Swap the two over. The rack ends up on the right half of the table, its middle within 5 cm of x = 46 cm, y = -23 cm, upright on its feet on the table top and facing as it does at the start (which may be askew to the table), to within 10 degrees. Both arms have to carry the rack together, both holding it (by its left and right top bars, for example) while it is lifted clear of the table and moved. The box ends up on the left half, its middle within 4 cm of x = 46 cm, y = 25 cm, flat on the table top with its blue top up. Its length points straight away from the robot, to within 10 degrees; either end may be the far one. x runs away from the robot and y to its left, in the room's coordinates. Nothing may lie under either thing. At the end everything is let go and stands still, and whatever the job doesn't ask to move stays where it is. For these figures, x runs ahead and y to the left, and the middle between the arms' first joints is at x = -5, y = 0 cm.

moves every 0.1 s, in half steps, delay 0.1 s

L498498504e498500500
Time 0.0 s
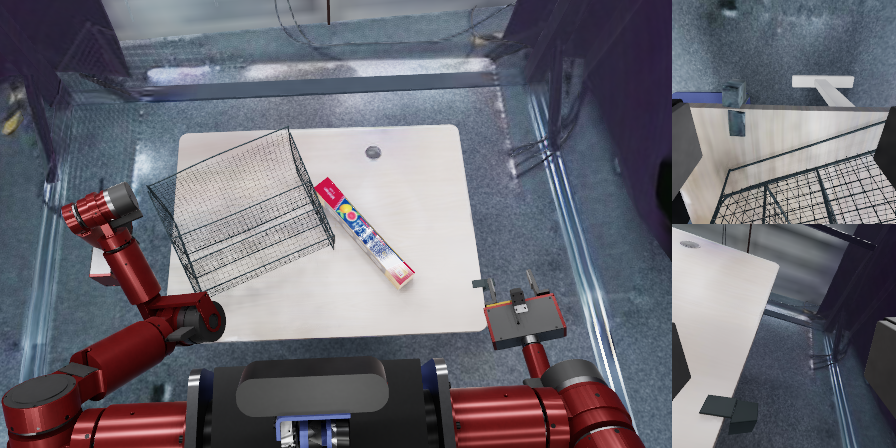C569 R595791325494533594595472516078e603763191 L377793334499600502495498600077e413762293

L491494518506504502500e490502504
L482486535514508505500e480504505
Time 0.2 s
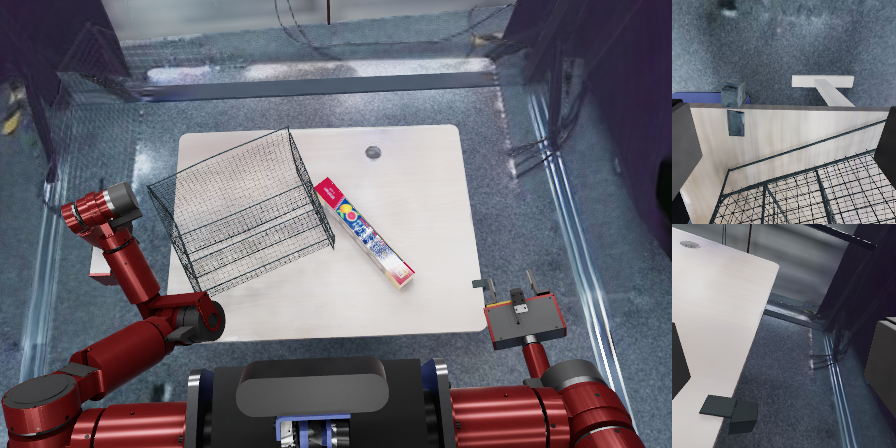C569 R595791325494533594595472516078e603763191 L377793335498600503496497600077e412762293

L474476549520512507500e468504508
L467468562524516509500e457502512
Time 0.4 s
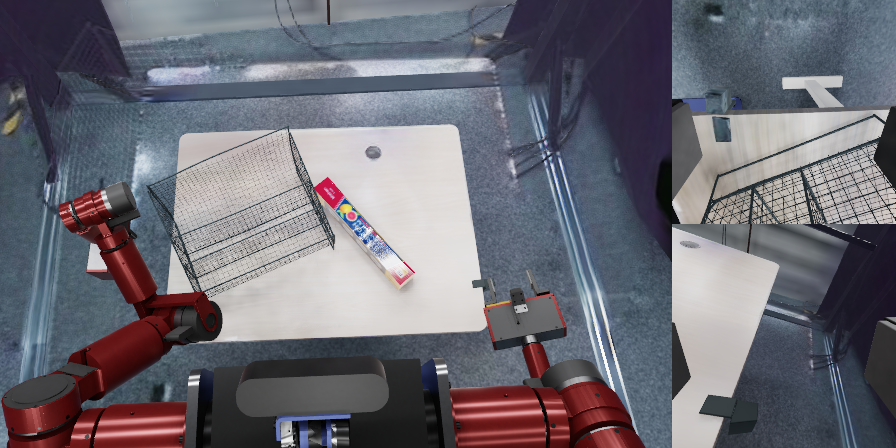C569 R595791325494533594595472516078e603763191 L375792338497600507499493600077e411763293

L464458574526520509500e447500515
L466446580529522511500e437498517
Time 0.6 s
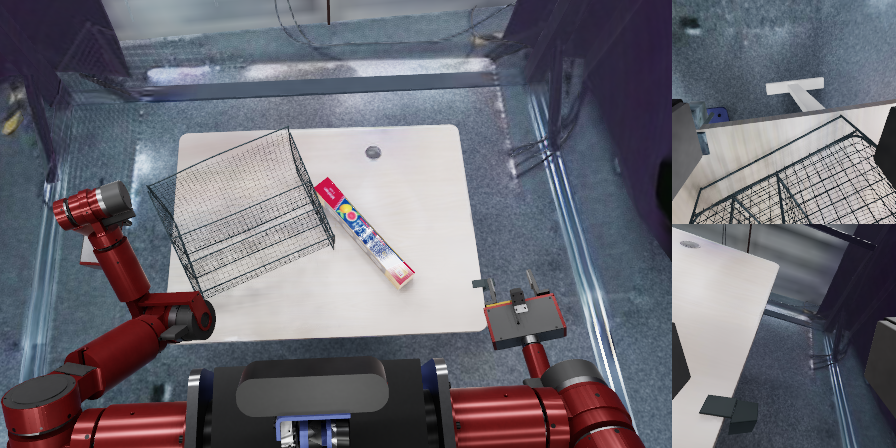C569 R595791325494533594595472516078e603763191 L371787347495598519507482598077e405763295

L468438583531526514500e431498515
L476432583531530516500e423494514
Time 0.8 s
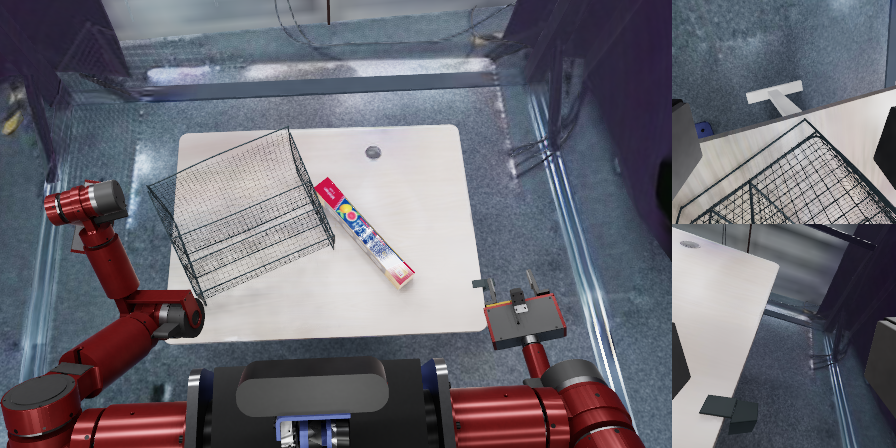C569 R595791325494533594595472516078e603763191 L368781357493595531517471594077e398763297

L484426579529534515500e417488512
L495424572527538515500e413484510
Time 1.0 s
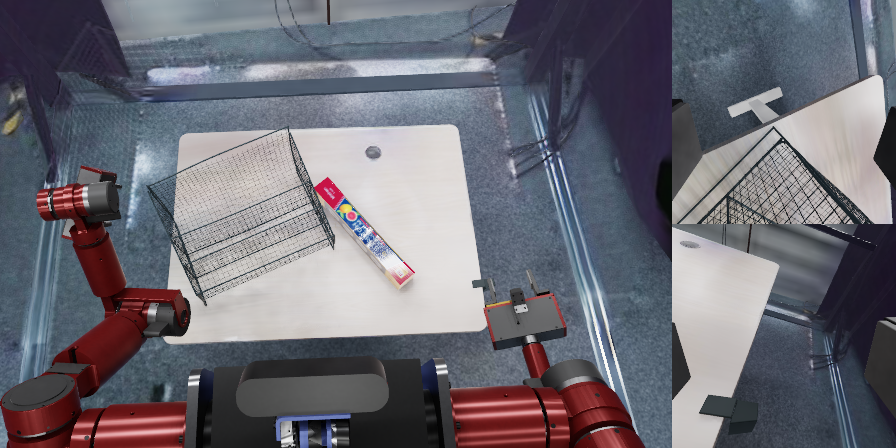C569 R595791325494533594595472516078e603763191 L367774366493590543531461587077e390762298

L505428562525538517500e414480508
L516434551521540515500e412474504
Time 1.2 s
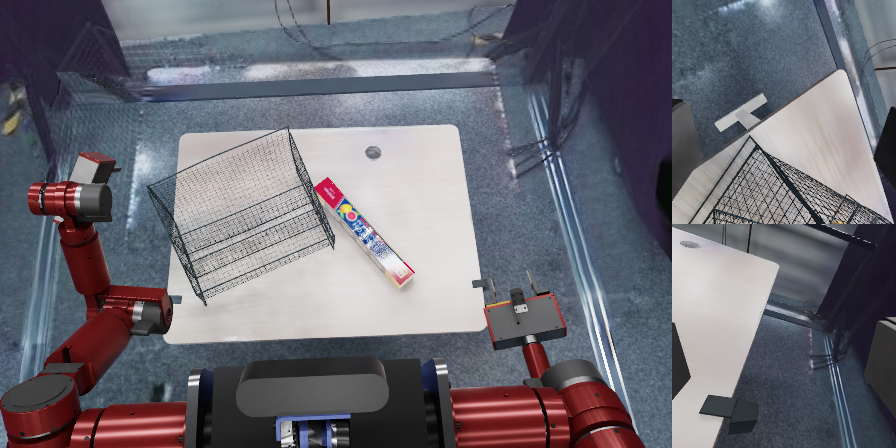C569 R595791325494533594595472516078e603763191 L368766374496585553545454577077e381760299

L526446535515542515500e410468500
L533458522511542515500e410464496
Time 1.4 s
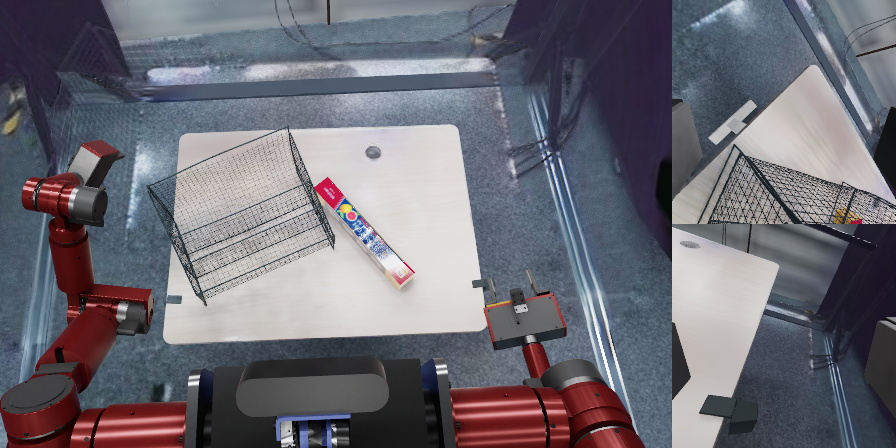C569 R595791325494533594595472516078e603763191 L371759379501581559559452564077e372758299

L536474506505540512500e414460492
L536486492500538510500e418456488
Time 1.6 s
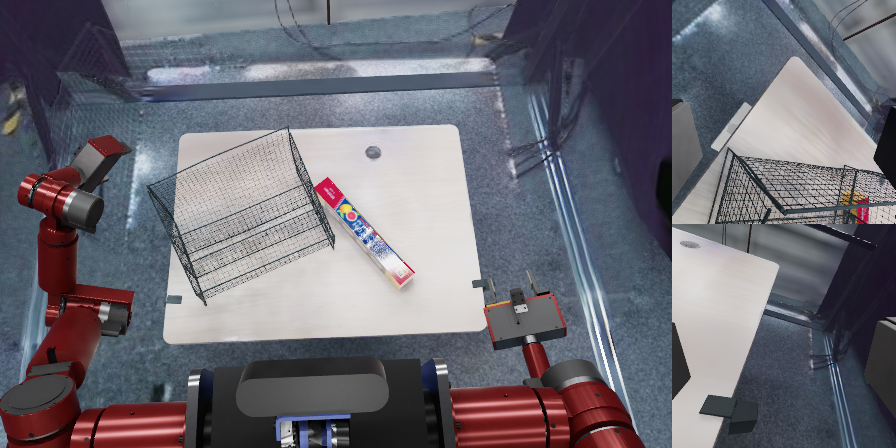C569 R595791325494533594595472516078e603763191 L376755381508578562571452552077e362754298

L535500480494536508500e423454486
L530510467490532506500e429454483
